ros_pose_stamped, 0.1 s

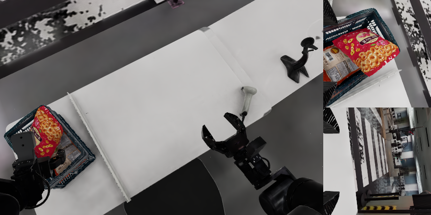R 322 -268 262, 99 -1 -17, -3 -99 -13, 95. L 531 315 265, 53 3 -85, -30 -93 -22, 95. Camera 225 17 1068, 27 -17 -95, -54 -84 0
right_pose: {position: {x: 0.3222, y: -0.2682, z: 0.2624}, orientation: {x: -0.762, y: 0.052, z: -0.644, w: 0.039}}
right_gripper: {position: 0.0948}
left_pose: {position: {x: 0.5307, y: 0.3152, z: 0.2654}, orientation: {x: -0.944, y: 0.180, z: -0.268, w: 0.067}}
left_gripper: {position: 0.0948}

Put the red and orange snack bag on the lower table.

left_pose: {position: {x: 0.5310, y: 0.3154, z: 0.2649}, orientation: {x: -0.943, y: 0.181, z: -0.269, w: 0.069}}
